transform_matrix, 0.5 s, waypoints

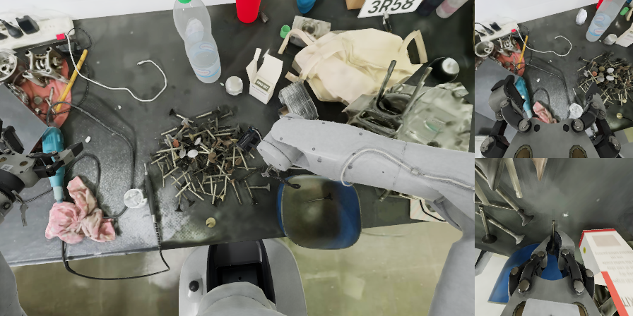R 382 -160 31, -5 -9 -99, 70 -71 3, 4. L 457 348 264, 79 -20 -58, -26 -97 -2, 121. Camera 289 -30 755, 17 -1 -99, -10 -99 -1
right matrix: 0.710 0.702 -0.055 0.382 0.697 -0.711 -0.095 -0.160 -0.106 0.029 -0.994 0.031; gripper: 0.004
left matrix: 0.561 -0.257 0.787 0.457 -0.164 -0.966 -0.200 0.348 0.812 -0.017 -0.584 0.264; gripper: 0.121

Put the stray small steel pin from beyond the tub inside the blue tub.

right matrix: 0.687 0.726 -0.025 0.393 0.723 -0.686 -0.080 -0.155 -0.075 0.037 -0.996 0.053; gripper: 0.000
